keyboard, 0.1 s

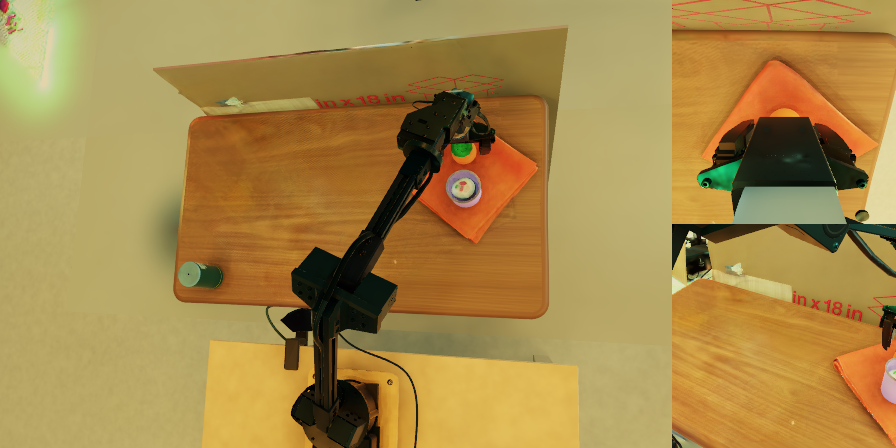R -73 835 247, -1 100 -2, 100 1 -4, 51. Camera 879, -30 94 16, 95 30 0

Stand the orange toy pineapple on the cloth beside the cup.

> a14 r11 s11
